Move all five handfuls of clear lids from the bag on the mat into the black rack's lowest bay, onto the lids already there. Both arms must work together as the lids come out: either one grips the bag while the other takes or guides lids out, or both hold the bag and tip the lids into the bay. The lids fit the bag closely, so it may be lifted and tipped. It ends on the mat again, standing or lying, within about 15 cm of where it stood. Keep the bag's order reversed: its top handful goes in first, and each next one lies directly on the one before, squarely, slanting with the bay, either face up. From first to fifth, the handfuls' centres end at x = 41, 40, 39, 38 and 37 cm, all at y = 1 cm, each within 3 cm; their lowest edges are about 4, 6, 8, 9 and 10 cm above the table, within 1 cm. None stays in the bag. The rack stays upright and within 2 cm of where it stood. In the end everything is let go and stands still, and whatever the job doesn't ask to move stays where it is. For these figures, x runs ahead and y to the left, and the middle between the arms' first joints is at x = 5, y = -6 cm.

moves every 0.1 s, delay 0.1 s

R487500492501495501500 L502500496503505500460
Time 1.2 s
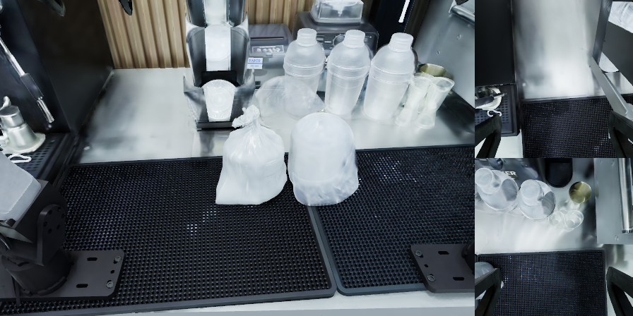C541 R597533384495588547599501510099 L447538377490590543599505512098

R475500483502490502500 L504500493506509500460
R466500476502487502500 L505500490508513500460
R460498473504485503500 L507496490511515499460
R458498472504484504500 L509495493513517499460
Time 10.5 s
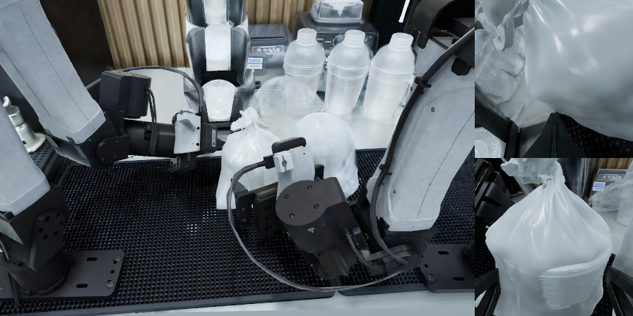C541 R510591344457516589590495544098 L497593363589528535510563423000

R487498489499487501500 L496501481498505499500
R487498490499488501500 L497501483498505499500
R488499491499490501500 L499501485498505499500
R488499492499492502500 L500501486498505499500
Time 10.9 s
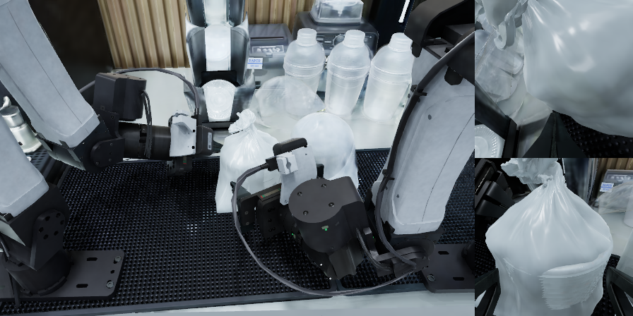C541 R510590343452516586587495549098 L496593362589528535510563423000

R488499493499493502500 L500501487498505499500
R489499493499493502500 L500501487498505498500
R489498493499493502500 L501500487498504498500
R489499493498493502500 L501501487498504498500
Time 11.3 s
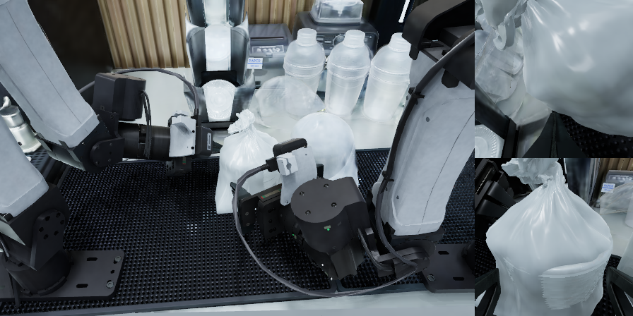C541 R510591343451515586586495550098 L496593362589528535510563423000

R489499493498493502500 L501501488498504499500
R489499493498493502500 L501500488498504499500
R489499493498494502500 L501500488498504499500
R489499494498494502500 L501501488498504499500
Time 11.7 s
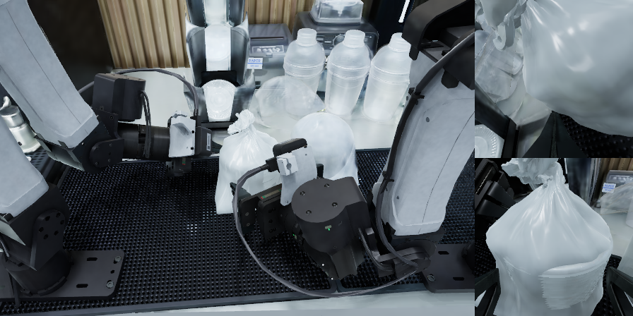C541 R510591343451515586586495550098 L495593361589528535510563423000

R489499494498494502500 L501501488498504499500
R489499494498494502500 L501500489498504499500
R489499493498494502500 L501501488498504499500
R489499493498494502500 L501501488498504499500
R489499494498494502500 L501500488498504498500
R489499494499494502500 L501500489498504498500
R489499494499494502500 L502502495498500498500
R490498494498494502500 L502503501498495498500
R490498494498494502500 L504503504498501499500
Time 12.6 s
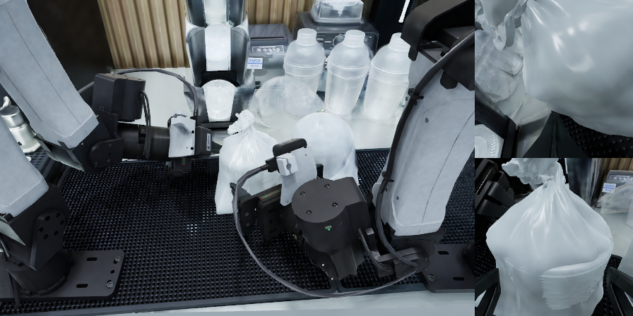C541 R510591343451515586586495550098 L495593362589528535510563423000

R490498494498494502500 L505501506499509499500
R490498494498494502500 L507499504499514499500
R490498494498494502500 L509499499499518499500
R492498495499495502500 L506504491498513500500
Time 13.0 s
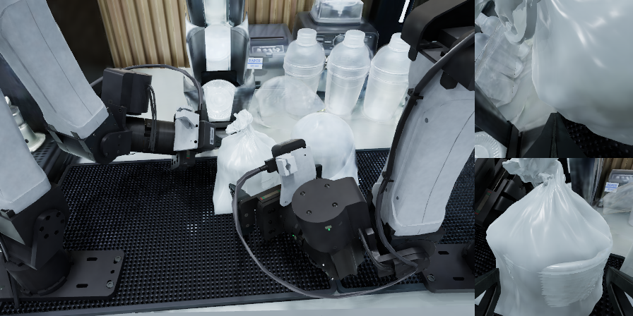C541 R509591343449516585585495552098 L498592365592527530506563423000

R493498496499496502500 L505507486497509501500
R495497497 L503508484496506501500
R496498498 L503507484496505500500
R497498498 L505506482496504500500
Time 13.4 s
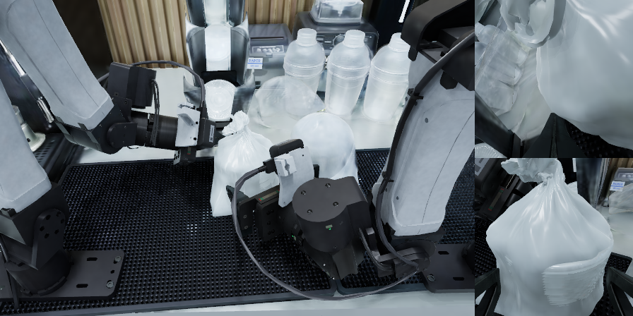C541 R508591342447516583584496554098 L499592366593527525502564424000

R497498498 L504506482496504500500
R497498498 L504506483496504500500
R497497498 L503506483495504500500
R497497498 L503506484495504500500
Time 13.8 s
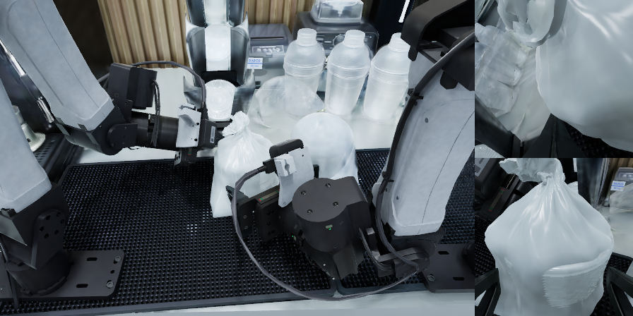C541 R508591342447516583584496554098 L499592365593527525502565424000

R497497498 L503506484495504500500
R497497498 L503506484495504500500
R497497498 L503506484495504500500
R497497498 L503506484495504500500
R497498499 L503506485495504500500
R497498499 L503506485496505500500
R498498499 L503506485496505500500
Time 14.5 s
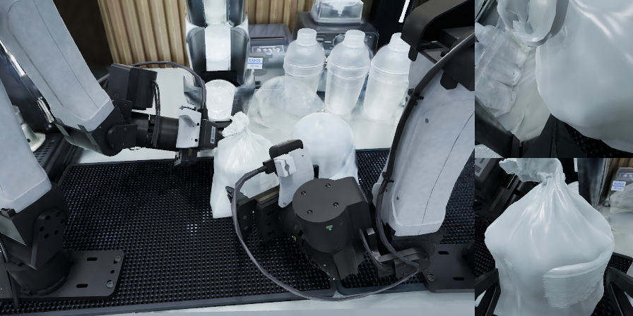C541 R508591342447516583584496555098 L499592365593527525502565424000

R498498499 L503506485496505500500
R498498499 L503506485496505500500
R498497499 L503506485496505500500
R498498499 L503506485496505500500
R498498499 L502505486496504500500
R498498500 L502505486496504500500
R498498500 L502505486496504500500
R498498500 L502505486496504500500
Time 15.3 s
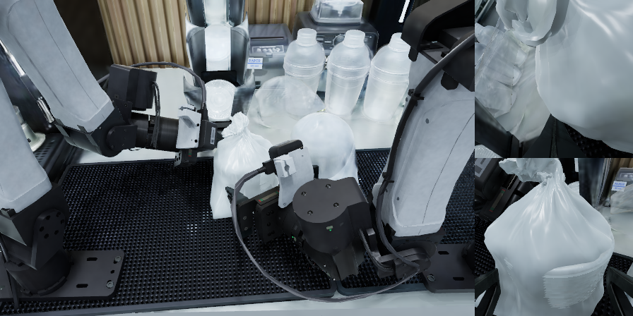C541 R508591341446516583584496555098 L499592365593526525502565424000

R498498500 L503505486496504500500
R498498500 L503505486496504500500
R498498500 L503505487496504501500
R498498500 L503505487496505501500
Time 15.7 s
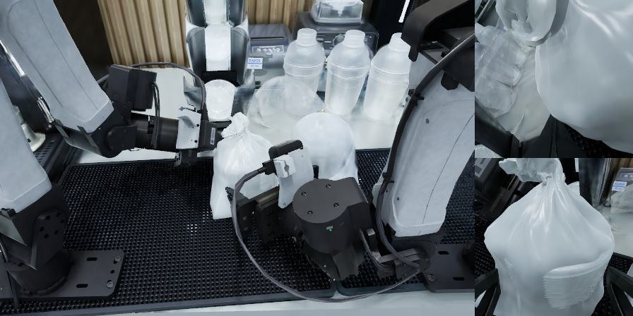C541 R508591341446516583583496555098 L499592365593526525502565424000

R498498500 L503505487496505501500
R498498500 L503505487496505500500
R498498500 L503505487495505500500
R498498500 L503505487496505501500
R498498500500500501495 L503505487496505501500
R498498500500500501495 L503505487496505500500
R498498500500500501495 L503505487496505500500
R498498500500500501508 L502505487496504500500
R498498500 L502505487496505500500
